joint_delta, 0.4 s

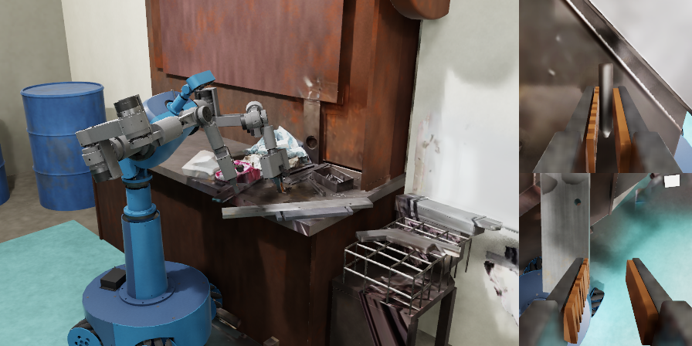R joints 59 71 -104 -88 -80 -124, 359 -116 129, 30 17 -94, 51 -86 1, 21. L joints -47 91 -67 -84 84 -54, 462 97 58, 26 -6 -96, -26 -97 -1, 7. Camera 995 -1614 780, -32 88 -34, 94 34 0

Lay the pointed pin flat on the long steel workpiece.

R500500500500500500499 L529655766480445762493
